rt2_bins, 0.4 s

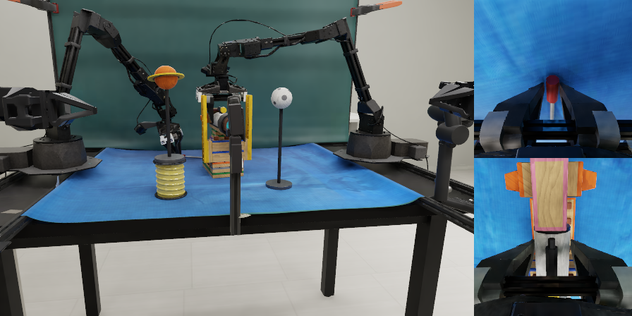R 54 8 163, 24 4 -97, 14 -99 0, 43. L 223 150 13, -4 -23 -97, 98 -20 1, 15. Camera -979 107 274, 96 -14 -22, -15 -99 0

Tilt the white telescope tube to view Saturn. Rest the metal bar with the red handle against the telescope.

0 128 124 128 129 128 75 109 128 128 128 128 128 128 236
